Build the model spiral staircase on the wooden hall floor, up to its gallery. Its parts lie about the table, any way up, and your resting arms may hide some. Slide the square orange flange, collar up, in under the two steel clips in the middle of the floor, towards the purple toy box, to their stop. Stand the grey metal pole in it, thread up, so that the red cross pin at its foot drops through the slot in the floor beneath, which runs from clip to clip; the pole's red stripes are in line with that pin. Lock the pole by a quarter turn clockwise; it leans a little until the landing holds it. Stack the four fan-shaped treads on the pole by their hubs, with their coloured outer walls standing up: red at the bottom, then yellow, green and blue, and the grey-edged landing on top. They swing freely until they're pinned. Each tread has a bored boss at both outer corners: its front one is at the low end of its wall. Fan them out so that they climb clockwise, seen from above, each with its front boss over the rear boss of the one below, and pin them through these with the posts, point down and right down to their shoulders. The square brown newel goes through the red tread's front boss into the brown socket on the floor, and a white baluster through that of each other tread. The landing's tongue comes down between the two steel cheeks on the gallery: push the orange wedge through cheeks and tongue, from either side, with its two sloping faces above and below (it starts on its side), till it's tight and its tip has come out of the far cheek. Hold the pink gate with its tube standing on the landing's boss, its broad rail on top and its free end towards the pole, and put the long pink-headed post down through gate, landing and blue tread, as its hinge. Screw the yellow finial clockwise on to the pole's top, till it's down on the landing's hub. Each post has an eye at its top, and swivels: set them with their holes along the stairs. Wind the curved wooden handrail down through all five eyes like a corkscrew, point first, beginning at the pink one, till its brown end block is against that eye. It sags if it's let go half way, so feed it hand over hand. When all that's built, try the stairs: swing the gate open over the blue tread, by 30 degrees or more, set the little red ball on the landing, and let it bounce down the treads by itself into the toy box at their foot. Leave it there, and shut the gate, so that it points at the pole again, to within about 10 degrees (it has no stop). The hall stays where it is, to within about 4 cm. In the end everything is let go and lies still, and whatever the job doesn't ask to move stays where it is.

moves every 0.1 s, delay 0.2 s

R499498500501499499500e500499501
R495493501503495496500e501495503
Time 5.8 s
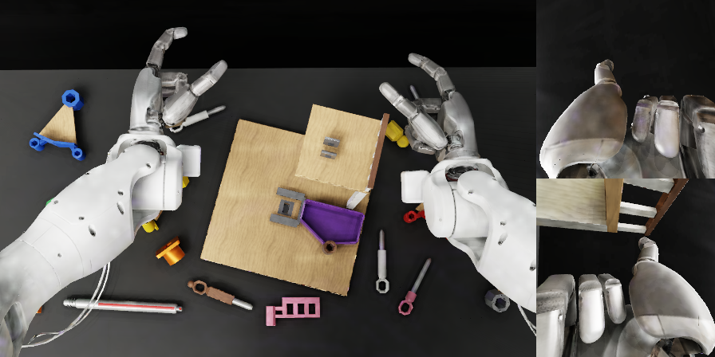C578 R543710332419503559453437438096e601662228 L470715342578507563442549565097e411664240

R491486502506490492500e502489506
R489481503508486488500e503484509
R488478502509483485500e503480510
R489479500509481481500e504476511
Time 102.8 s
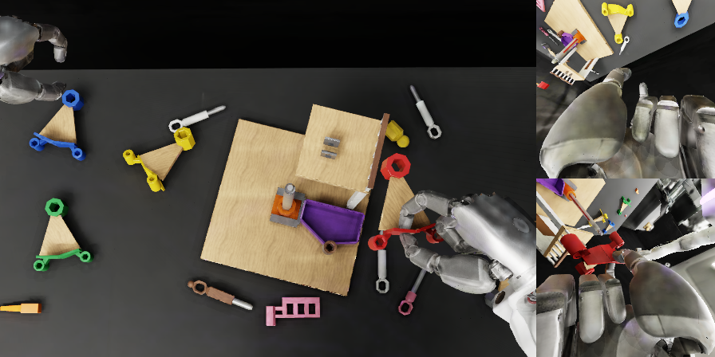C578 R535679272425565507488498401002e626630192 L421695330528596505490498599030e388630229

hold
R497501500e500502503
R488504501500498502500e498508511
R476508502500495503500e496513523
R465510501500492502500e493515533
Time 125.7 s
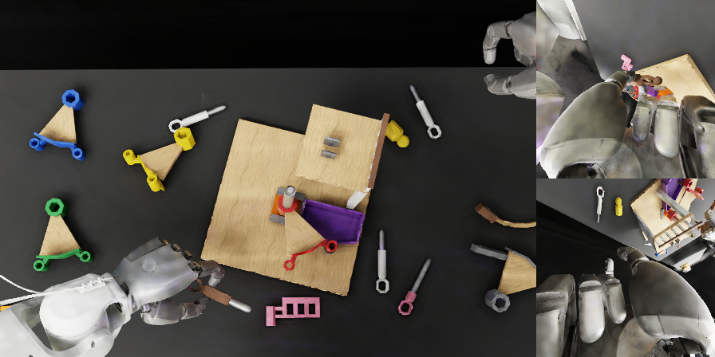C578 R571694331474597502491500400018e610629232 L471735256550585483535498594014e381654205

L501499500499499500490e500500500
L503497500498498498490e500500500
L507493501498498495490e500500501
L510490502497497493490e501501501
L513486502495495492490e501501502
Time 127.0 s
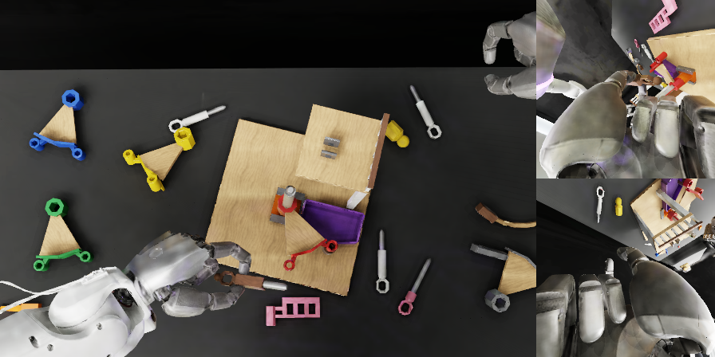C578 R571694331474597502491500400018e610629232 L486717260584551481512517598014e383655208

L513474512487489484490e502502504
L510476513487489485490e502502504
L508477514486489485490e502502504
L507479514485489485490e502502505
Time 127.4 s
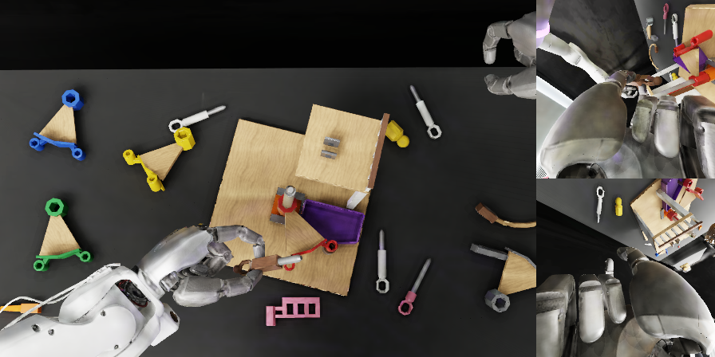C578 R571694331474597502491500400018e610629232 L491706266596526489501535594014e384656210

L506482514485489486490e502502505
L504485513485489487490e502502505
L503487512485490488490e502501504
L502490511486490489490e502501504
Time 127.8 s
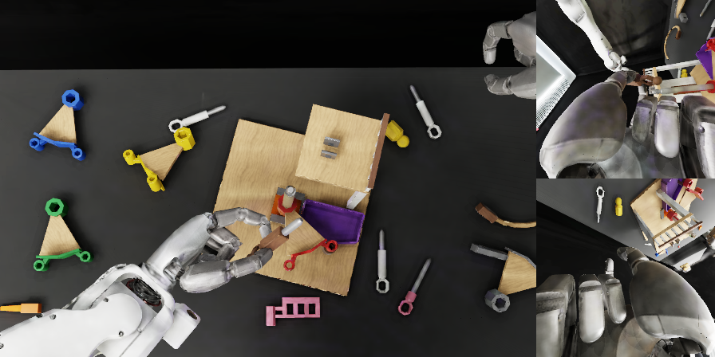C578 R571694331474597502491500400018e610629232 L493698272600503503496557582014e385657212

L502492510486491490490e502501504
L502495508486492491490e502501504
L501497507486493492490e502501504
L501498505487494493490e502501503
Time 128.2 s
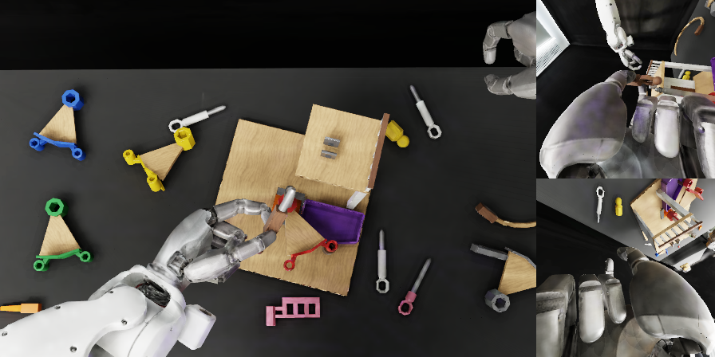C578 R571694331474597502491500400018e610629232 L494695276598490518495575566013e386657213

L501499504489494494490e502501503
L501500503490495495490e502501503
L502501502491496496490e501501502
L501501501493497497490e501501502
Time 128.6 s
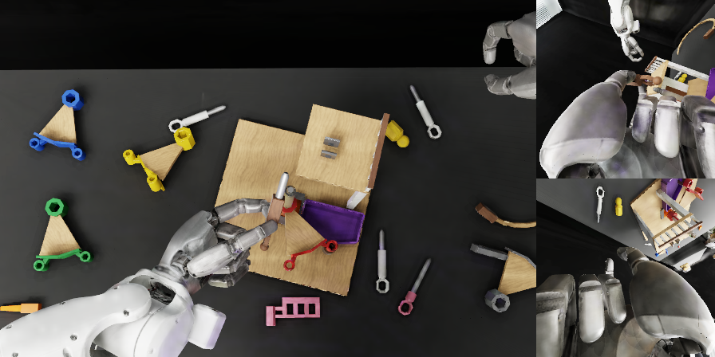C578 R571694331474597502491500400018e610629232 L495695277594485530498587549013e386658215

L501500501496498498490e501500501
Le501500501
Le500500500
hold
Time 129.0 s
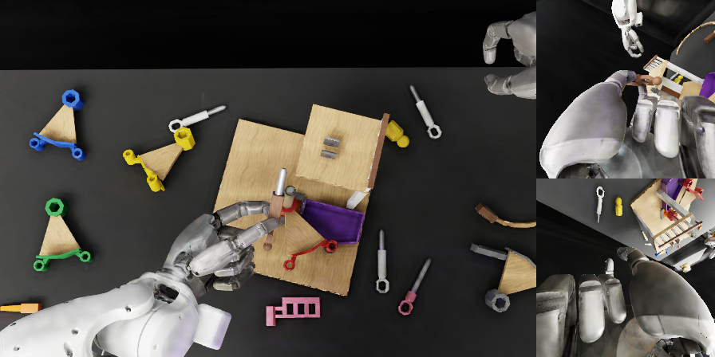C578 R571694331474597502491500400018e610629232 L495695278593485533499590544013e387658215

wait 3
L501498500497499499490
L502496500494498498490
L504493499489496496490
L506490498486495495490
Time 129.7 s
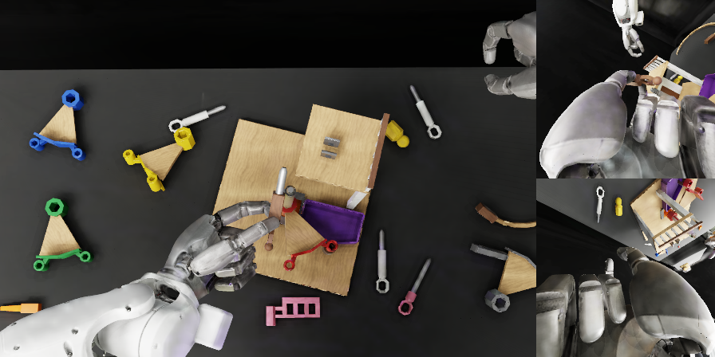C578 R571694331474597502491500400018e610629232 L496694278592485536500592540013e387658216

L507488498485495495490
L507488498484495495490
L507488498484495494490
L507488498483495494490
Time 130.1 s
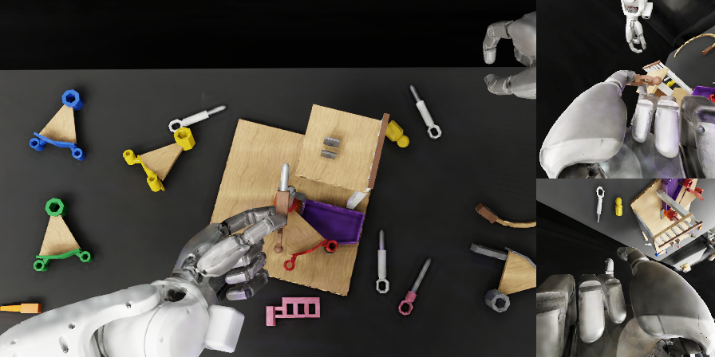C578 R571694331474597502491500400018e610629232 L498689277588488546505598517013e388659216

L507492498484495495490
L507495498484494495490
L507501498483494494490
L508506497484495494490e507504509
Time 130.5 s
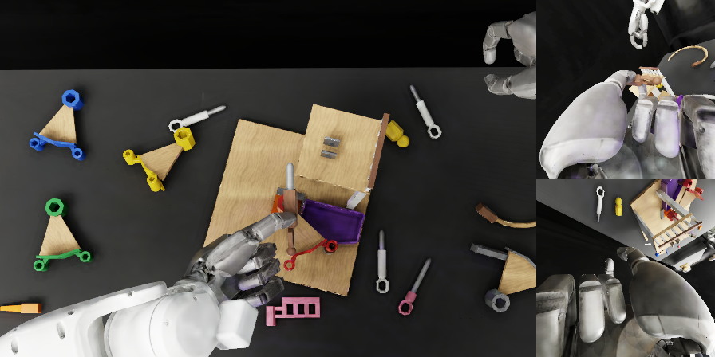C578 R571694331474597502491500400018e610629232 L502685276582495558514598489013e391662219

L507508498484495494490e507502510
L507506500485494494490
L507508499484494495490
L507509498483495495490e507501510
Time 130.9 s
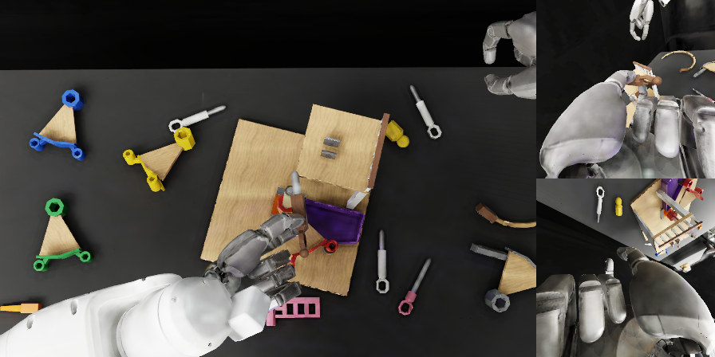C578 R571694331474597502491500400018e610629232 L505688275576503565525591467013e394665221

L507508498484495494490e505495512
L506505501486494495490
L506507499485494495490
L507508499484494494490e504494511
